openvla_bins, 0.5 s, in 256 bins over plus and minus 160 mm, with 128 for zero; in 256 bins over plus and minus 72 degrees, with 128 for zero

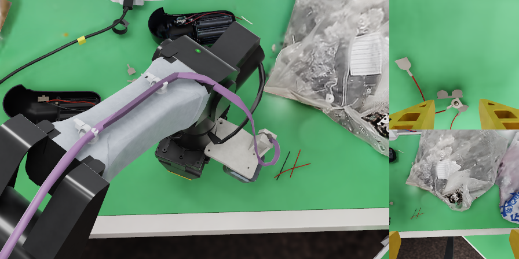R 279 -72 602, 1 -15 99, 100 -1 -1, 93. L -3 30 863, -2 36 93, -38 86 -34, 35. Camera 856, -1 -33 -94

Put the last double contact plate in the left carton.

128 128 128 128 128 128 255 128 128 129 128 128 128 96
